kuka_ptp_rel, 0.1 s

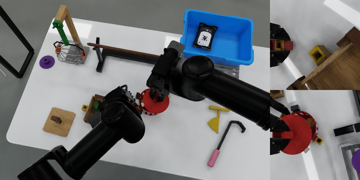R joints -72 -20 92 -81 -160 9 -76, 452 -6 130, 1 1 -100, -29 -96 -1, 14. L joints -14 7 -36 -100 136 -78 60, 414 70 28, 23 -26 -94, 76 65 0, 20. Camera 142 22 896, 39 7 -92, 18 -98 0

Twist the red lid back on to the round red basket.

R: PTP_REL {A1 0.13, A2 0.59, A3 0.01, A4 0.70, A5 -0.06, A6 -0.33, A7 0.26}
R: GRIP(0.0)
L: GRIP(7.8)
